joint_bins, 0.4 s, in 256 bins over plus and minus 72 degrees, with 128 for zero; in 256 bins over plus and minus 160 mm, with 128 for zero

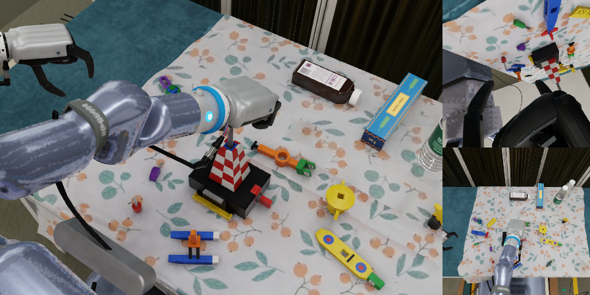R joints 176 -107 -62 -93 177 10 -98, 419 4 203, 6 42 -91, 99 -15 0, 9, tips -35 79 126, -35 112 132, -33 84 80, -50 84 71, -68 90 65. L joints -23 -57 -5 -79 111 65 -30, 363 327 165, -12 -73 -67, 89 -38 25, 54, tips 47 53 130, 50 127 138, 39 83 80, 54 84 68, 70 91 59. Camera 9 -247 822, 48 32 -82, 55 -83 0

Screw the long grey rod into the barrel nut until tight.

118 126 132 166 119 182 149 0 128 128 128 128 128 128 128 128 128 128 128 128 128 128 128 128 128 128 128 128 128 128 155 128 128 128 128 129 128 128 128 128 128 128 128 128 128 128
